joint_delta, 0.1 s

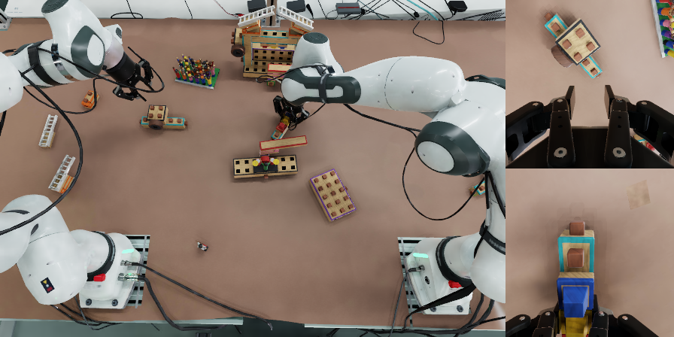R joints 40 44 0 -91 18 129 60, 482 -53 32, -22 14 -97, -54 -84 0, 32. L joints -54 -4 46 -135 -15 133 -48, 489 407 209, -1 -23 -97, 77 -62 14, 37. Camera -49 58 1044, 33 1 -95, 1 -100 -1

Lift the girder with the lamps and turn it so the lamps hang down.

R500498500501500497501468 L499500499500497499501502
